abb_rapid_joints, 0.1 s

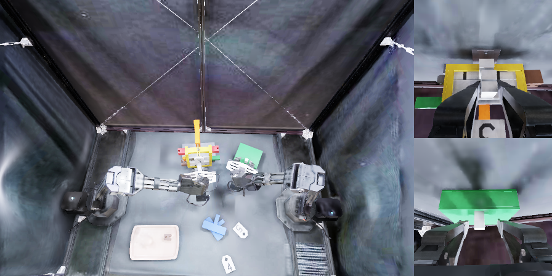R joints -16 10 36 -54 62 -48, 232 -220 61, 68 -26 -68, 37 93 1, 45. L joints 4 31 -3 42 69 71, 173 15 77, 63 5 -78, -8 100 0, 18. Camera -241 -32 1236, 45 1 -89, 2 -100 0
T_ROB_R: MoveAbsJ [-15.7,10.4,36.1,-53.8,62.5,-48.4], vmax, fine, tool0;
T_ROB_R: g_MoveTo 45.2;
T_ROB_L: MoveAbsJ [4.5,30.5,-3.4,41.5,69.4,71.4], vmax, fine, tool0;
T_ROB_L: g_MoveTo 17.9;

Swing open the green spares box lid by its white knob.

T_ROB_R: MoveAbsJ [-15.9,11.0,36.5,-53.9,62.8,-48.3], vmax, fine, tool0;
T_ROB_R: g_MoveTo 46.0;
T_ROB_L: g_MoveTo 8.4;
